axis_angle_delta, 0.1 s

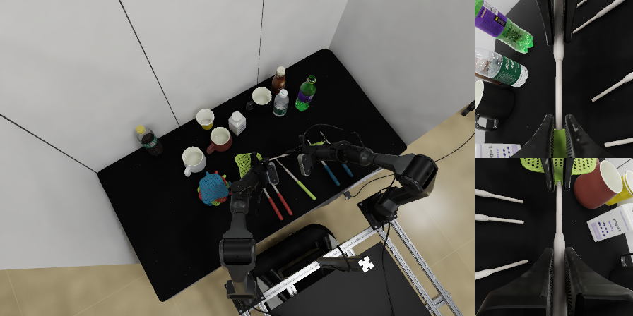R 332 -93 146, 52 61 -60, 80 -12 58, 8. L 352 -4 137, 36 -74 -58, -78 11 -62, 9. Camera 85 254 1362, 26 -13 -96, -49 -87 -1

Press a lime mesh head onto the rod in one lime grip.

right position: 0.0 0.0 0.0; rotation: -0.97 -0.23 0.06 0.1; gripper: 0.0
left position: 0.0 -0.4 0.0; rotation: 0.77 -0.09 0.64 6.6; gripper: 0.0
